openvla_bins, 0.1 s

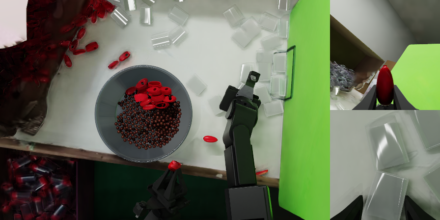R 219 -48 1287, 10 -39 92, 93 35 5, 46. L 24 149 1065, 18 -84 -51, 64 49 -59, 18. Camera 1298, 0 -6 -100

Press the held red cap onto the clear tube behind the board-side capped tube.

127 128 128 128 128 128 116 128 128 128 128 128 128 29
